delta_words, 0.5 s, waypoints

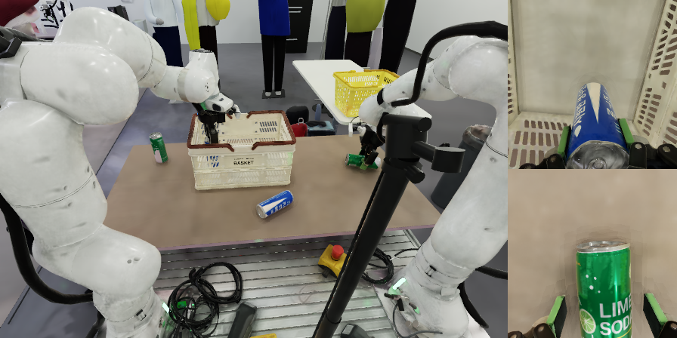R 476 654 858, -16 99 4, 22 0 98, 85. L -159 536 804, 0 100 -1, 35 -1 -94, 54. Camera 674, 0 63 78, 100 -1 0

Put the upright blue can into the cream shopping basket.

R away 1 tipaway 0 close 69 L down 30 away 1 tipaway 1 open 18
